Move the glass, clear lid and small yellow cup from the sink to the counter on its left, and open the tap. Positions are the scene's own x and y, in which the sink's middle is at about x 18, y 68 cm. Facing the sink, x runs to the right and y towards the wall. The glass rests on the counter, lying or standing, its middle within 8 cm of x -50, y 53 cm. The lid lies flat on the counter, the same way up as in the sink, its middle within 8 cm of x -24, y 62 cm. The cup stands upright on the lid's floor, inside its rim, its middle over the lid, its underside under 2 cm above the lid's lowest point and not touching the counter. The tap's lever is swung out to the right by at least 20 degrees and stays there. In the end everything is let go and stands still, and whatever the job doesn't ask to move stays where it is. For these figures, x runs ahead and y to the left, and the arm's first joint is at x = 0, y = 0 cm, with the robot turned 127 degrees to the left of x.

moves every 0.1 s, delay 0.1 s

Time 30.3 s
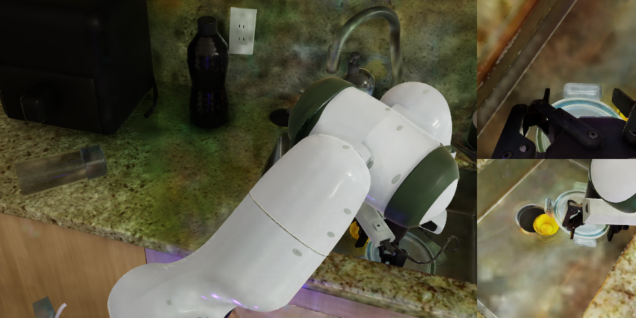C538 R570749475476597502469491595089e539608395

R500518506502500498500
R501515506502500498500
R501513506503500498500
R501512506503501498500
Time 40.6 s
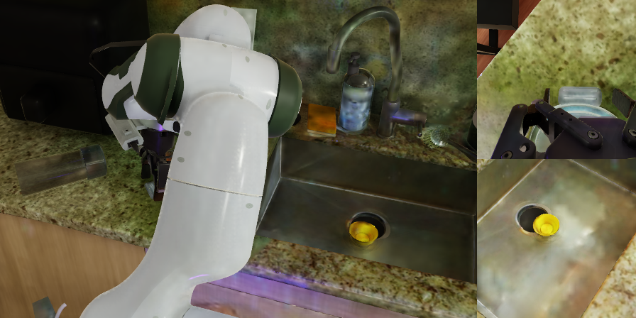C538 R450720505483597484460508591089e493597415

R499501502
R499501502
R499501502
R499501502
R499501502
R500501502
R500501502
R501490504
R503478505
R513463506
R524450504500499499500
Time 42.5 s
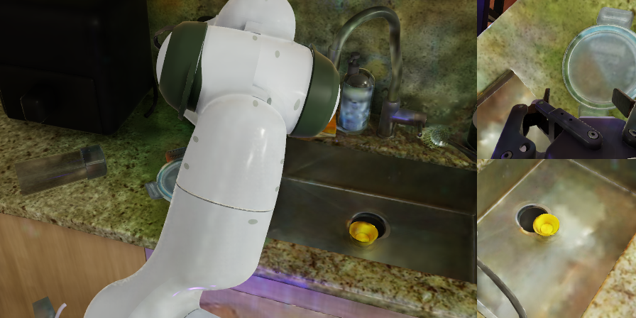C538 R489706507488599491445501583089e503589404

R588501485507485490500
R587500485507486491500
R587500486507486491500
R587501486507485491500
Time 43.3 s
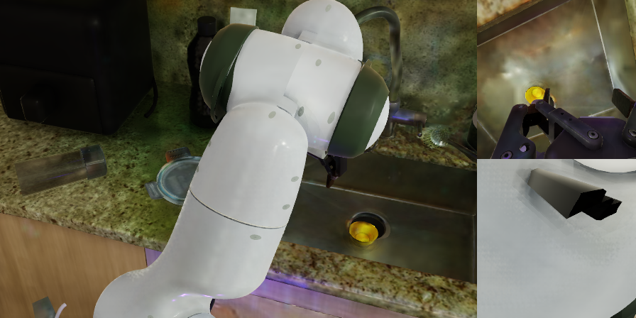C538 R543709501500600504424497565089e516588396

R568543499506486492500
R560553504505486493500
R546554508504490495500
R536552511502494497500
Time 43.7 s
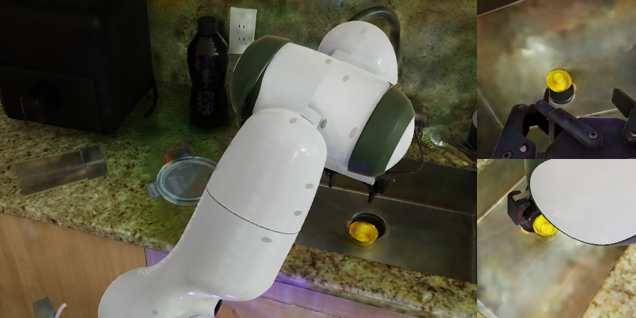C538 R563720498505599510417499555089e524594397

R526543513501496497500
R520534513501497497500
R516526512501498497500
R513520510500498496500
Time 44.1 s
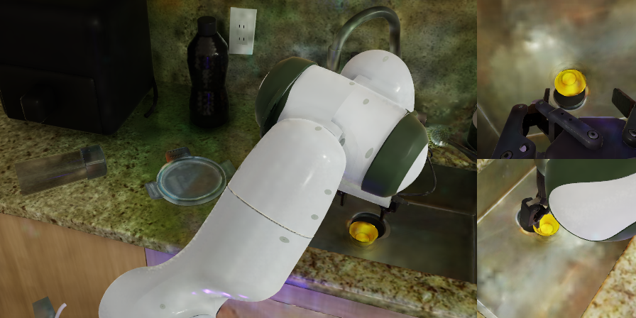C538 R570732500504599512415497553089e530603400

R510513507500498496500
R508507506500498496500
R506504505500498496500
R505502504499498496500
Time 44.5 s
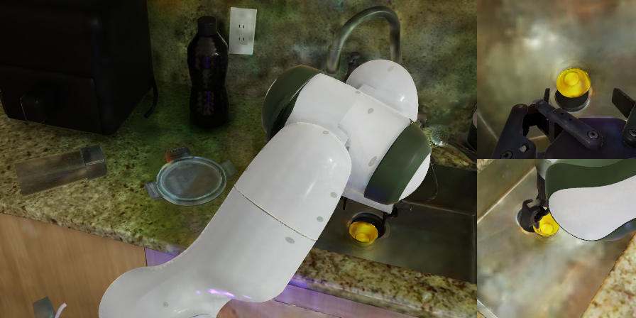C538 R572736501504599513415497553089e532606402

R505502504499498496500
R504503503499498496500
R503503503499498497500
R502503502
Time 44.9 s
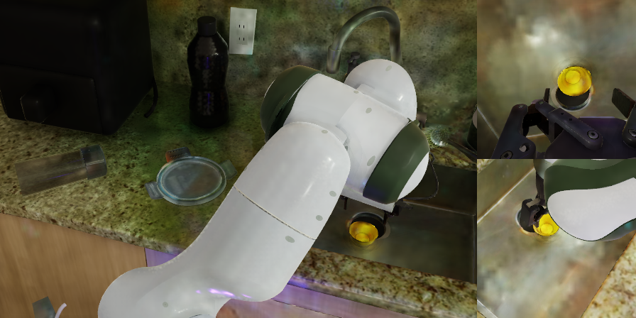C538 R572736501506599512414499552089e531607402

R502501501
hold
hold
hold
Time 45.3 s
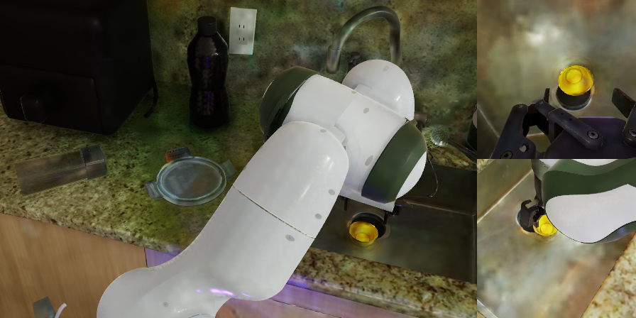C538 R573737502507599512414500551089e531607403

hold
hold
R499510502
R499521505
R500531507501501500500
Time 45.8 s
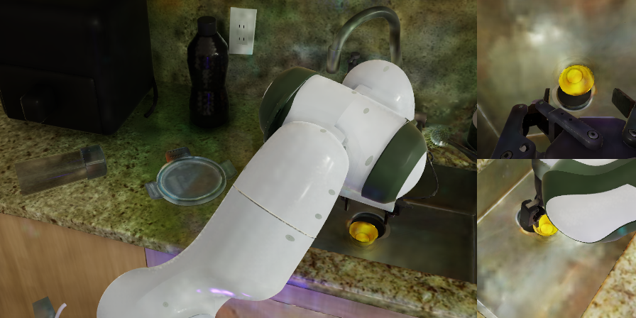C538 R573737502507599512414500551089e531608403

R501538509
R502537509
R503533509
R504526509
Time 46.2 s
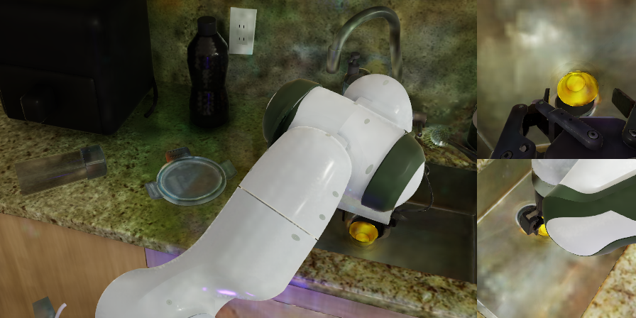C538 R573747503507599512414500551089e533614406

R504520508
R504515507
R503512506
R503510505
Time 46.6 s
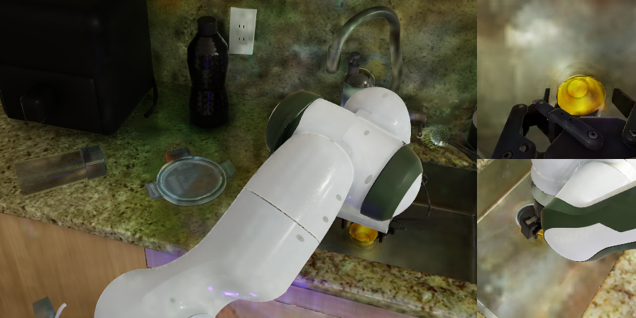C538 R573754504507599512414500551089e533620409

R502509504
R502506503
R502504502
R502502502
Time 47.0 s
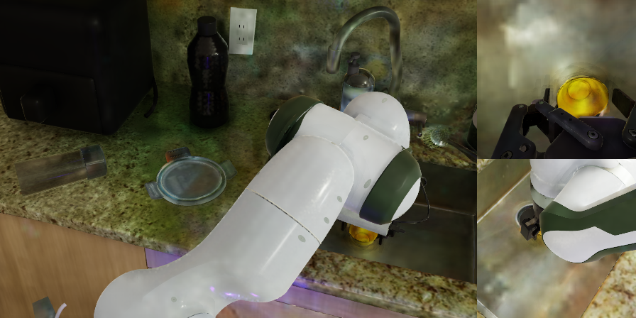C538 R574756505507599512414500551089e534622409

R501501502
hold
hold
hold
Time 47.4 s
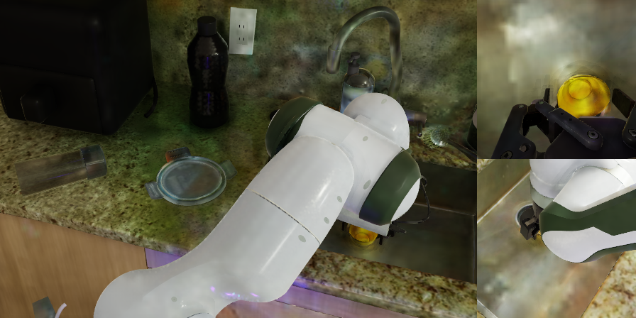C538 R574756505507599513414500551089e534623410

hold
hold
hold
R500500499500500500460
R500500499500500500460
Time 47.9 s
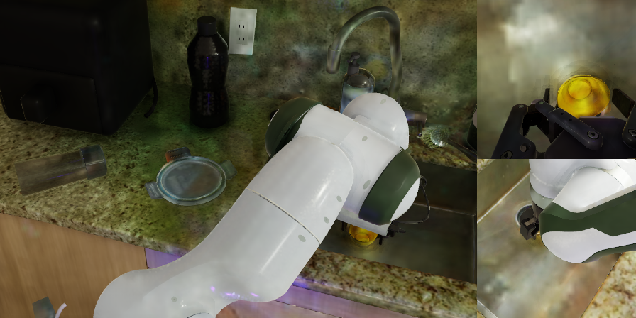C538 R574757505507599513414500552088e534623410

R500500499500500500460
R500500500500500500460
R500500499500500500460
R499500499500500500460
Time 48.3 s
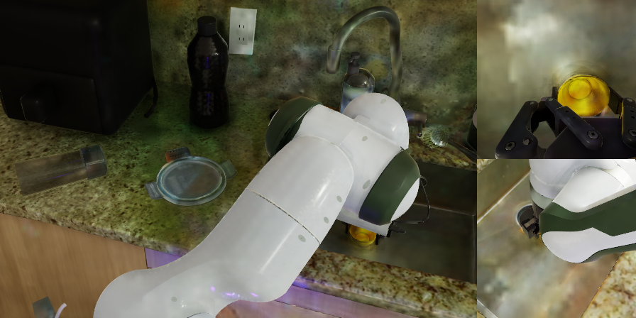C538 R574757505508599513414500552071e534623410

R499500499500500500460
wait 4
R499492499
R499485499
R498469499
R497454499
R493433497
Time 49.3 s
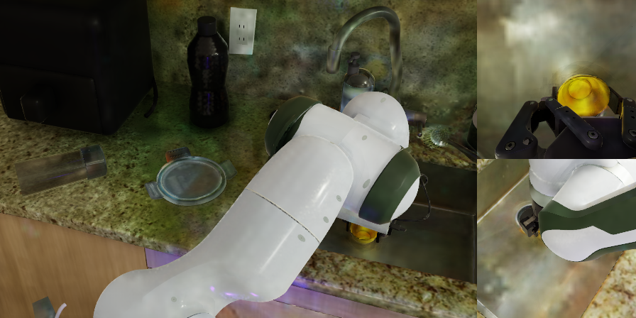C538 R575754507509599514414500552071e533621409

R489419493
R479409489497498503490
R471405486496496503490
R455410485496494503490
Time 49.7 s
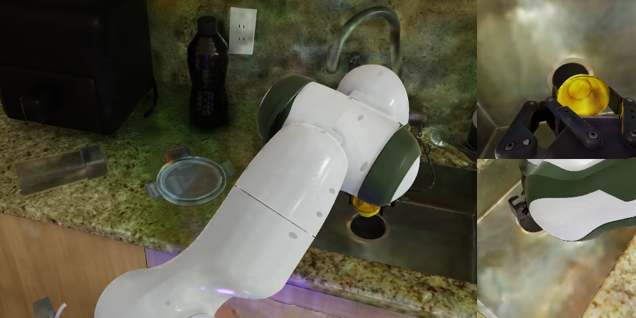C538 R574734510511598516414501551071e530610406

R442417484496492503490
R427434485496492503490
R418447485496491503490
R411465486496492503490
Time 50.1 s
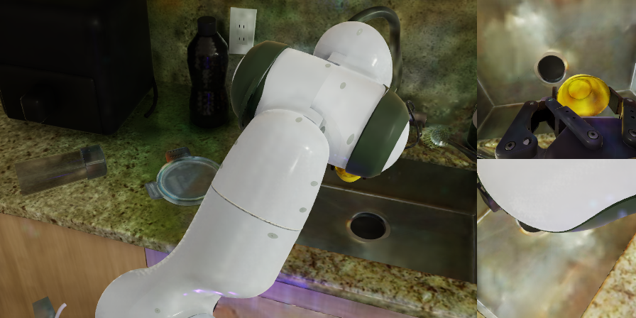C538 R559711513509598517411501546071e522595400

R408477487496493502490
R406486489496494502490
R407491491496494502490
R409492493497494501490
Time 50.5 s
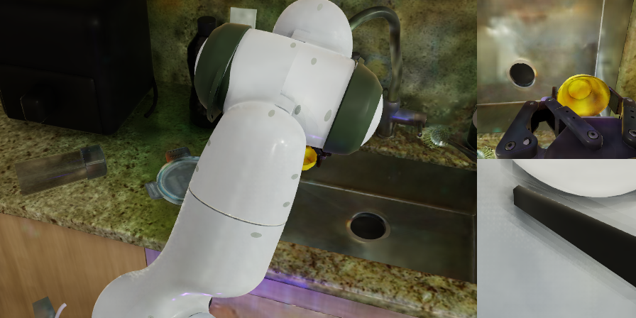C538 R532705514507598516408500539071e512588398

R412492495497495500490
R416492496498495500490
R419492497498494499490
R430496496498495499490
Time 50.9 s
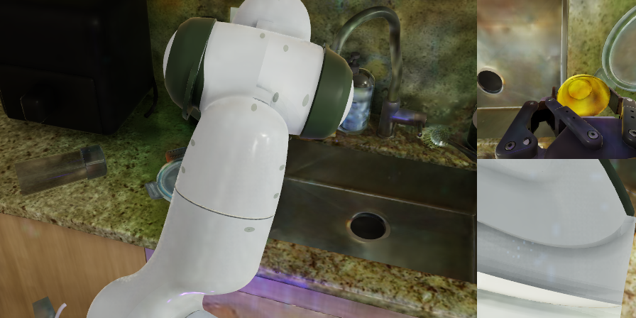C538 R503705516504599516406498533071e504586400

R439499496498496498490
R452505497498498498490
R460509498
R470515499
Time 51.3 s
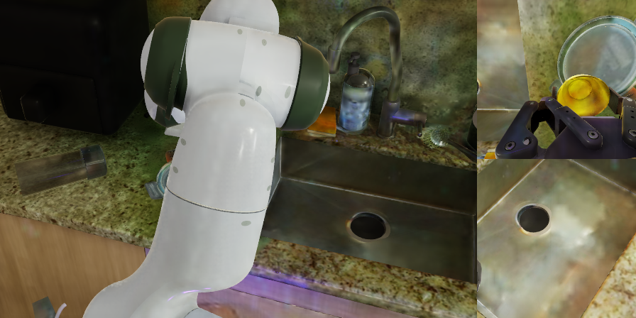C538 R483706516504599516405499530071e498586402

R478518501
R485518503
R488517506
R491514508
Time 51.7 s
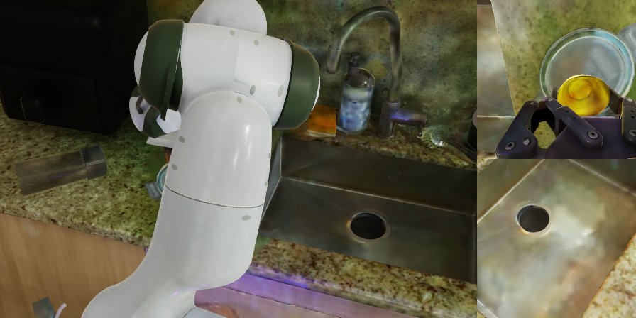C538 R475711515505599514405500530071e496588405

R492512508
R494510508
R495508508
R496507508
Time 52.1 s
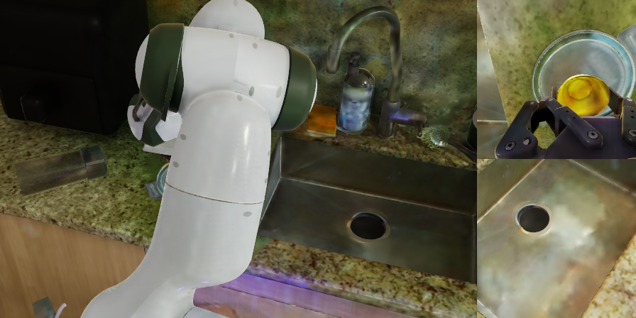C538 R473716515505599514405500530071e496590408

R496505507
R497503507501499500519
R498502506500499500519
R498502505500499500519
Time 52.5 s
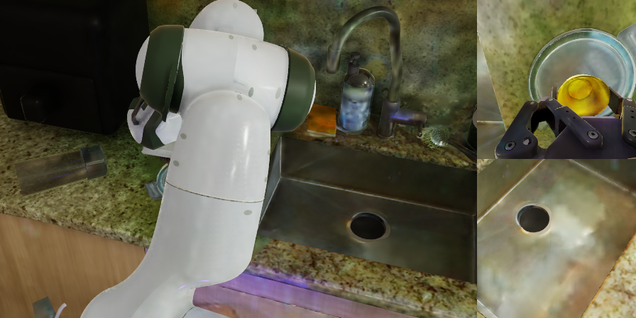C538 R473717516505599514405500530075e496591409

R498501505500500500511
R498499505
R499498506
R499498505
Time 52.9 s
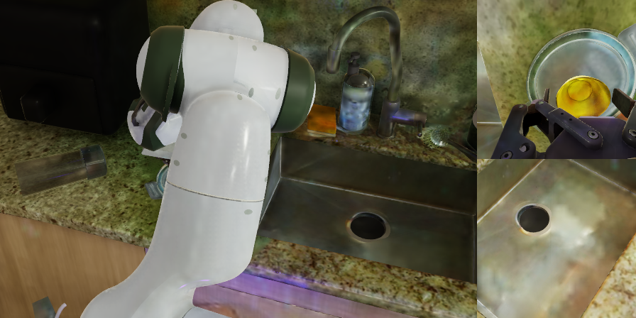C538 R472718516505599514405500530089e496592409

R500499503
hold
hold
hold
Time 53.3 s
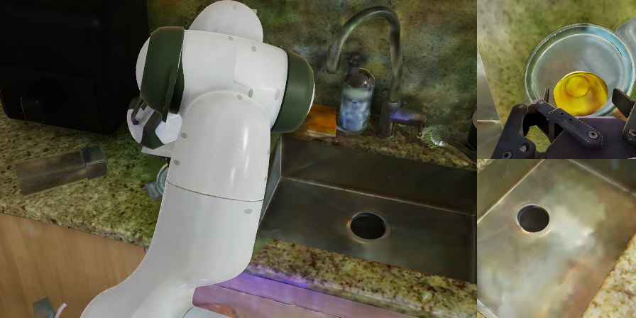C538 R472718518504599515405500530089e496592410

R501500498
R501498494
R501497489
R501497489
R501497489
R501497490
R501496490
R502496491
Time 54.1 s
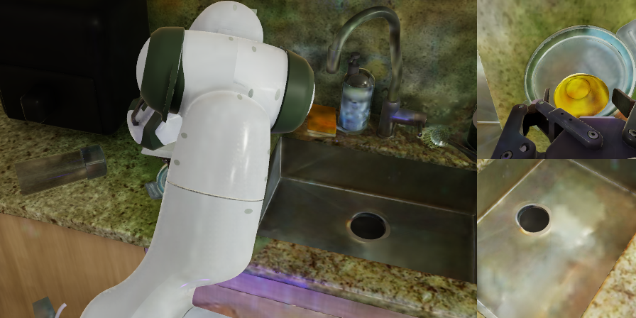C538 R472718517504599514405500530089e496592410

R502495493
R502495496
R502497498
hold
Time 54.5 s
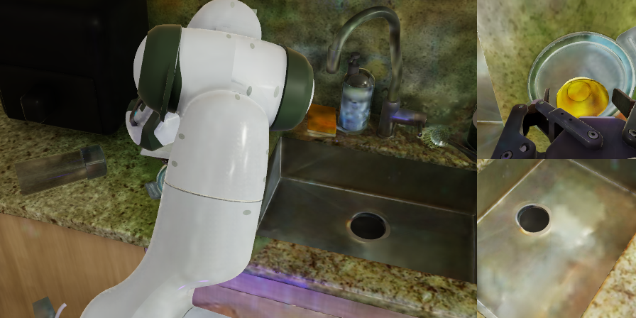C538 R472717515505599514404501529089e495591408

hold
R498502501
R497501502
R496501502
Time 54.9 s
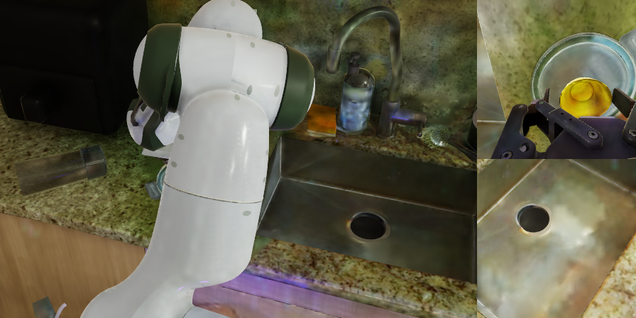C538 R473717515506599514404501530089e495590408

R497501502
R498501502
R498502502
R499502502
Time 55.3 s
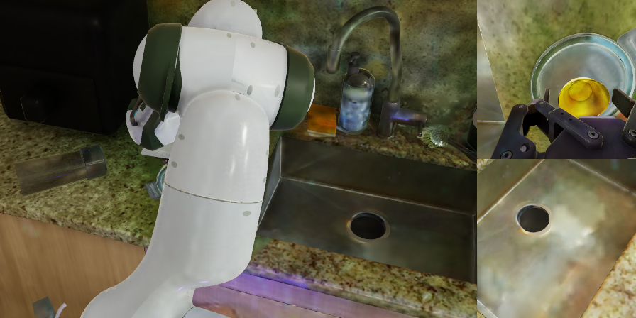C538 R473717515505599514405501530089e495590408

R498502502
R499502502
R499502502
R499502502
R499501502
R499500502
R500500502
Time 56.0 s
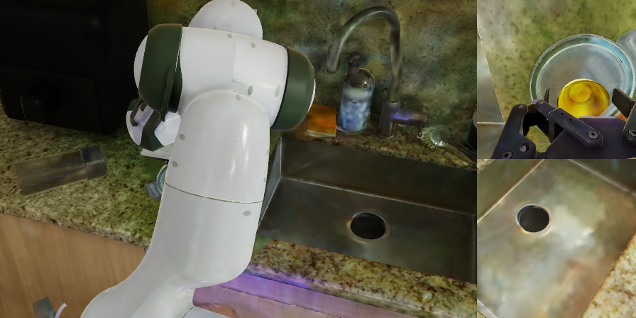C538 R472717514505599514405501530089e495590408

R500500502
R500500502
hold
hold
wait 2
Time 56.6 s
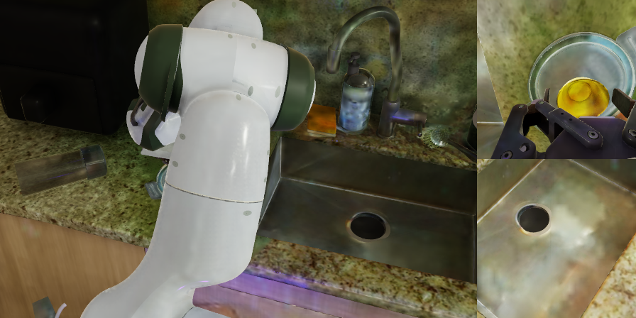C538 R472717515505599514405500530089e496591408

hold
R500487500
R500475500
R507455499
R516439496
R543439494502498496500
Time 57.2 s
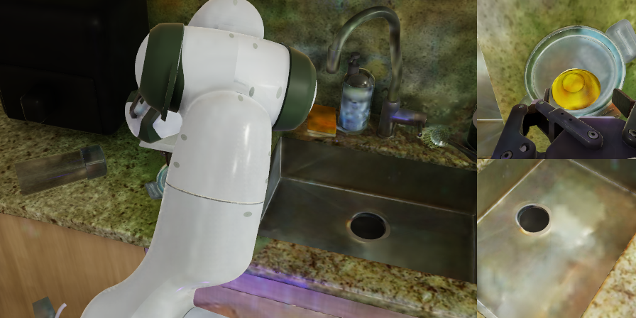C538 R471712518502599516405497531089e496589406

R565445492505498495500
R583462490507498494480
R591477487509499494480
R591485488510499494466
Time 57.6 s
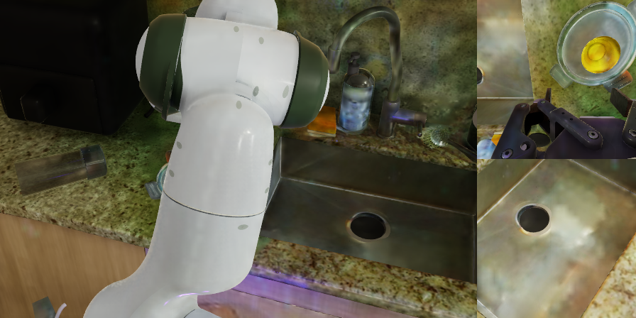C538 R490696520505597523405498531081e499583399

R589489489511498494476
R587488491511498494468
R586486492511498494479
R586485493511498494465
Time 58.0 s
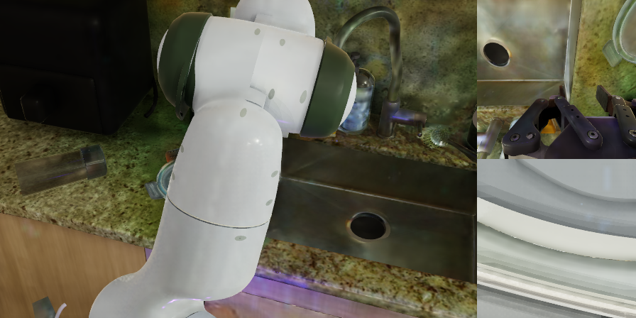C538 R518693521509593534405498531048e505581393

R585484495511498494472
R584486499511498494466
R583489504511498495476
R583492512512498495486
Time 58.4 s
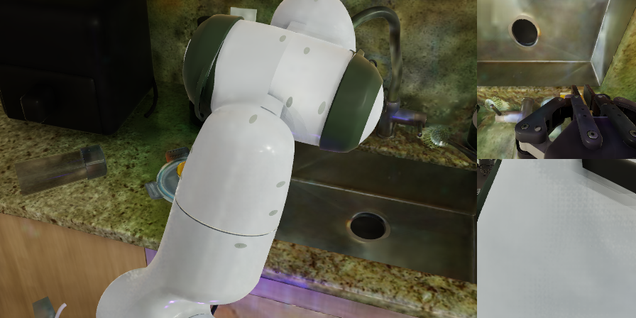C538 R546688520514588545405499532009e512582390

R584494520512497496500
R581496527510497497500
R579498533509497497500
R568499535506497498500
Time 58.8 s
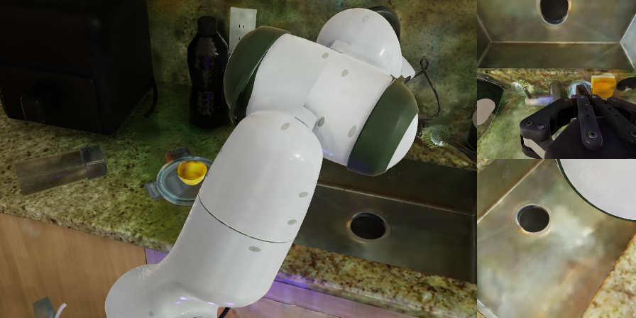C538 R572685522518582554405500532000e522588390

R557500536504497499500
R543501532501497500500
R533502527
R524501522
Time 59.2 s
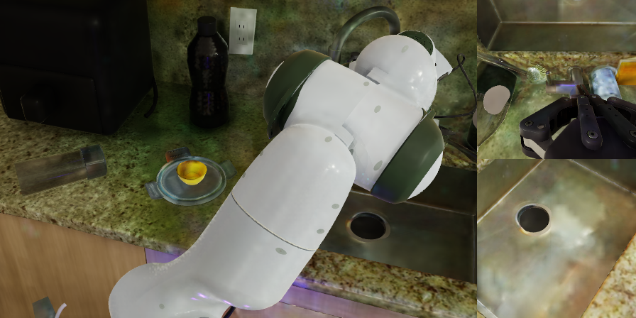C538 R590685530520578559405500531000e532598393

R518501517
R510502512
R503502508
R499503505498498500500
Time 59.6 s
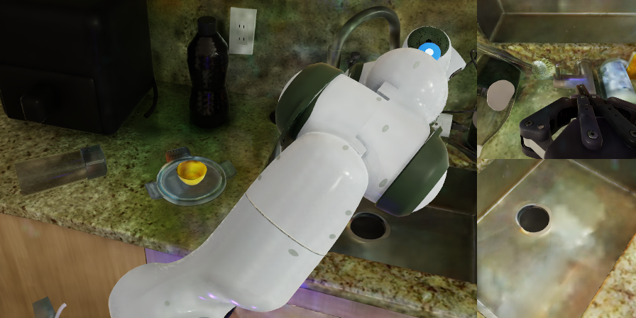C538 R597684534519578560405499531000e536604396

R496502504498498500500
R496502502497498500500
R496502502497498499500
R497502501498498499500
